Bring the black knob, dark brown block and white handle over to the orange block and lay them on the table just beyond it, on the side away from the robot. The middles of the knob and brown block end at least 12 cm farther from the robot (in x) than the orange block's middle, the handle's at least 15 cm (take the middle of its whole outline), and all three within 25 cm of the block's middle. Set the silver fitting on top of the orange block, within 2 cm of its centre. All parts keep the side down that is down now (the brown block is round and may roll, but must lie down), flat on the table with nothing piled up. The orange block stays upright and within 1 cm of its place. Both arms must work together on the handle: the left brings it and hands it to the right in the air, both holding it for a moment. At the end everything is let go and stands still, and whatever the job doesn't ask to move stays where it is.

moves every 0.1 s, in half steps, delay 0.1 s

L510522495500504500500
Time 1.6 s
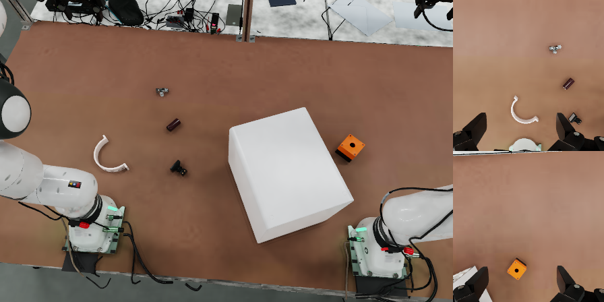C564 R655654432503600509599498490089e646618314 L398665441498600495600502494090e383617329

L521544489503508500500
L532568483504514498500
L540580474506518500500
L542584466507518498500
L528558466507514498500
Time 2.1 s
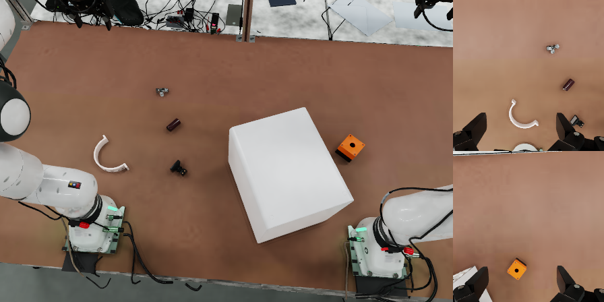C564 R655654432503600509599498490089e646618314 L402675441497600495599502489090e383617328

L527556465507514498500
L528558463507516498500
L535570465508518497500
L530556468506516497500
L531560469506516497495
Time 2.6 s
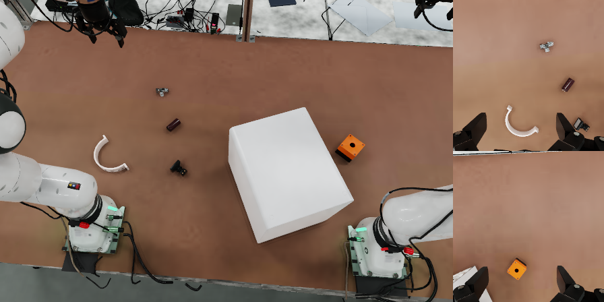C564 R655654432503600509599498490089e646618314 L408688438497600498598502481090e383616323

L533562468507518495495
L538570467507518495495
L531556469505514494500
L534558469505516494494
L537560469505516494494
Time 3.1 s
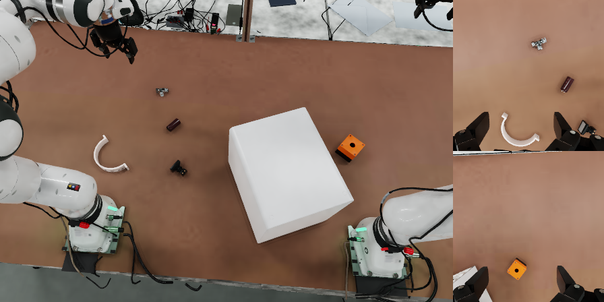C564 R655654432503600509599498490089e646618314 L414702434497600500596503473084e383616320

L541568467507518493494
L534552469505514494500
L534554469505516494493
L537558469505516494493
L541566467507518493493
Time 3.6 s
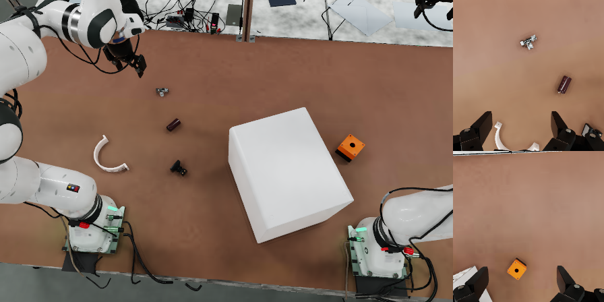C564 R655654432503600509599498490089e646618314 L420715431498600503594503465075e384616319

L534552472505514494500
L534556472504514493494
L537560474504516493494
L543572474504518493494
L536560479503514494500
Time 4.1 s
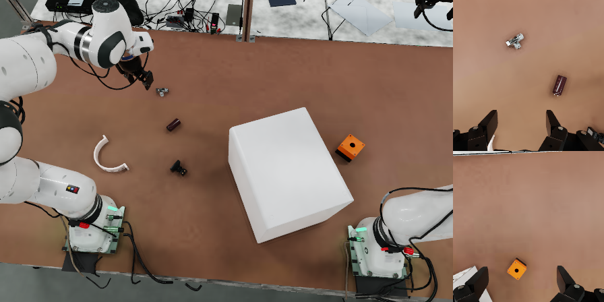C564 R655654432503600509599498490089e646618314 L426727427500600506590502457066e384616320

L540566480503514494495
L543570483503516494495
L547580481503518494495
L540566483500514494500
L540568483500514494500
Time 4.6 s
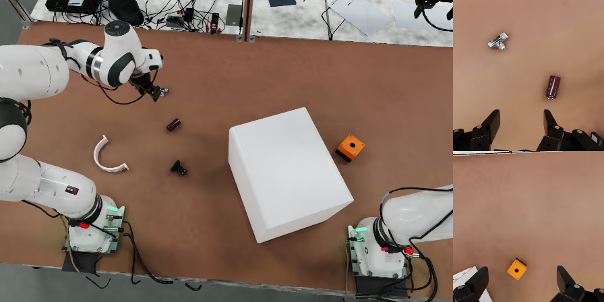C564 R655654432503600509599498490089e646618314 L432740423502600509586502449060e386617323

L542570484501516493500
L546580483503518494500
L539566484503514494500
L539568481501514496500
L536562484501514496500
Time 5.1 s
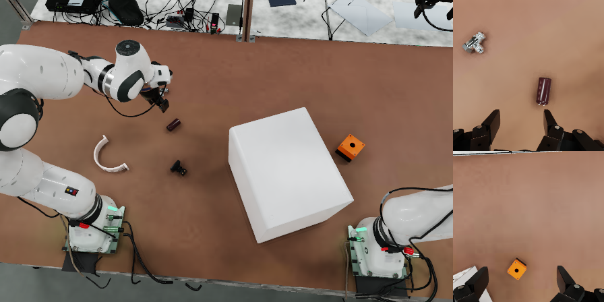C564 R655654432503600509599498490089e646618314 L438753420505599510581501442060e389618330

L533560487501514496500
L531554487501512496500
L525546490501512496500
L521538492501510499500
L520530494501508499500
